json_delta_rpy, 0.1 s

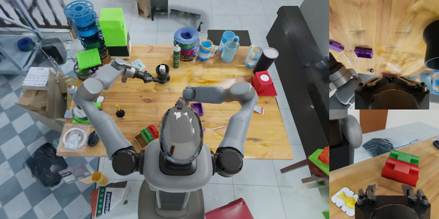R 307 67 56, -57 57 -59, 62 77 14, 62. L 599 94 192, 4 -87 -49, 99 11 -12, 0. Camera -190 39 1229, 48 2 -88, 2 -100 -1

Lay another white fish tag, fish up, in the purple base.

{"right": {"position": {"x": -2.2, "y": -7.8, "z": -1.7}, "rotation": {"roll": -2.0, "pitch": -5.6, "yaw": 5.3}, "grip": 0.59}}
